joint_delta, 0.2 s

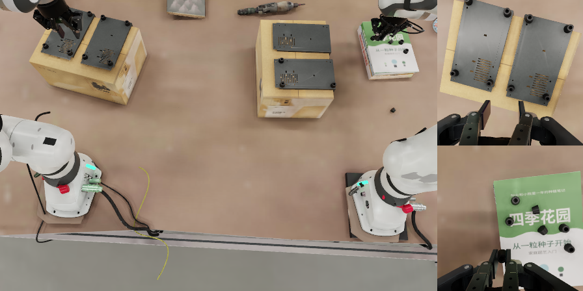R joints -2 14 -1 -125 2 140 -5, 557 -543 125, 1 2 -100, 4 -100 -2, 15. L joints -9 -30 5 -148 3 118 -6, 378 509 294, 0 0 -100, 2 -100 0, 44. Camera -278 22 1205, 33 1 -94, 5 -100 1

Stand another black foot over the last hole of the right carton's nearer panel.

R539384518430480445583485 L500500500500500500500499
